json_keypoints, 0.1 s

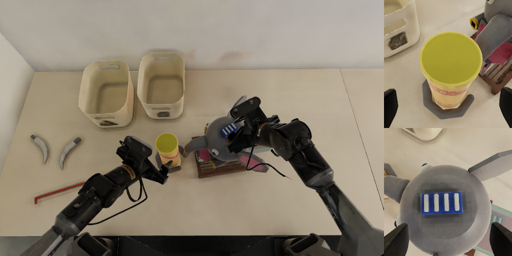R 308 -121 269, 44 27 -86, 53 -85 0, 74. L 258 127 217, 61 -38 -69, -53 -85 0, 95. Camera 21 8 915, 42 1 -91, 0 -100 -1
{"right": {"points": [255.6, -153.9, 371.5, 283.2, -81.4, 268.6, 333.3, -161.0, 269.0]}, "left": {"points": [184.6, 172.8, 300.1, 227.0, 78.2, 216.5, 288.4, 175.7, 216.8]}}

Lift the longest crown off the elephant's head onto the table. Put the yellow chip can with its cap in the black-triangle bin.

{"right": {"points": [263.7, -144.9, 374.4, 284.9, -74.1, 269.1, 337.0, -151.1, 268.9]}, "left": {"points": [192.7, 164.0, 300.0, 231.3, 70.2, 213.8, 294.3, 166.7, 214.1]}}
